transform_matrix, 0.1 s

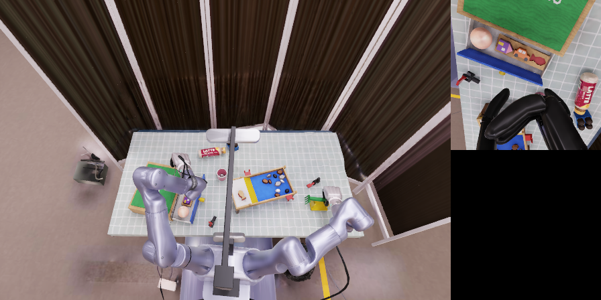R 344 -514 86, -9 34 -94, 99 -9 -12, 21, tips -26 95 104, -49 114 133, -43 80 79, -55 82 65, -70 76 55. L 415 245 265, -2 -11 -99, 98 20 -4, 49, tips 29 88 119, 51 124 139, 44 69 83, 55 73 67, 70 70 57. Camera -106 -2 1348, 51 3 -86, 4 -100 -1
right matrix: 0.121 0.989 -0.085 0.344 0.937 -0.085 0.339 -0.514 0.328 -0.121 -0.937 0.086; gripper: 0.021; thumb: -0.026 0.095 0.104; index: -0.049 0.114 0.133; middle: -0.043 0.080 0.079; ring: -0.055 0.082 0.065; little: -0.070 0.076 0.055
left matrix: -0.207 0.978 -0.021 0.415 0.972 0.204 -0.115 0.245 -0.108 -0.044 -0.993 0.265; gripper: 0.049; thumb: 0.029 0.088 0.119; index: 0.051 0.124 0.139; middle: 0.044 0.069 0.083; ring: 0.055 0.073 0.067; little: 0.070 0.070 0.057

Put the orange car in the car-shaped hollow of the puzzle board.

right matrix: 0.121 0.989 -0.084 0.345 0.937 -0.086 0.338 -0.514 0.327 -0.119 -0.937 0.082; gripper: 0.000; index: -0.049 0.113 0.133; little: -0.070 0.077 0.055
left matrix: -0.207 0.978 -0.022 0.415 0.972 0.203 -0.115 0.246 -0.108 -0.046 -0.993 0.265
